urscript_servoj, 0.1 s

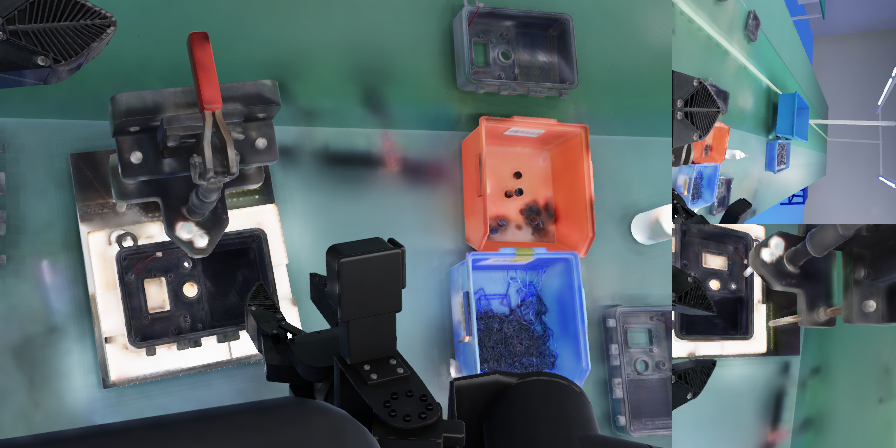R joints 18 -76 43 -152 -76 12 -64, 225 -192 125, 54 8 -84, 14 -99 -1, 44. L joints -7 40 -11 -143 41 46 -37, 347 -16 380, 22 -95 -21, -97 -23 0, 0. Camera 147 -3 866, 17 -29 -94, -6 -96 28
servoj([0.3088, -1.3318, 0.7463, -2.6470, -1.3296, 0.2014, -1.1206]) # right
rq_move(152) # right
servoj([-0.1210, 0.6922, -0.1921, -2.5022, 0.7092, 0.7948, -0.6499]) # left
rq_move(255) # left

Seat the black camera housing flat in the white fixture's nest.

halt
